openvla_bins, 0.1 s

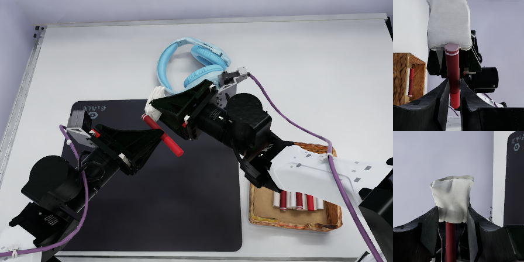R -73 -47 609, -79 -49 36, 9 49 87, 37. L -79 5 577, 62 -71 33, -4 -46 -89, 13. Camera 737, -4 -44 -89

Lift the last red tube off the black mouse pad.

128 128 128 128 128 128 0 128 128 128 128 128 128 0
